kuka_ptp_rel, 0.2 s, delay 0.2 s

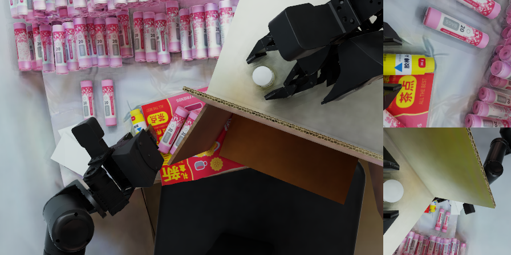R joints -24 -49 34 -110 -21 15 85, 338 -105 284, -36 75 -56, 90 43 0, 52. L joints 44 14 0 -131 54 46 45, 230 225 24, 47 8 -88, 34 -93 10, 53. Camera 288 -180 867, -5 31 -95, -1 -95 -31

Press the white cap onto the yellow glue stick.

R: PTP_REL {A1 -0.55, A2 -0.41, A3 0.69, A4 0.22, A5 -0.55, A6 -0.56, A7 -0.20}
R: GRIP(12.1)
L: PTP_REL {A1 -0.05, A2 0.42, A3 -0.29, A4 0.16, A5 0.29, A6 -0.45, A7 0.26}
L: GRIP(12.1)
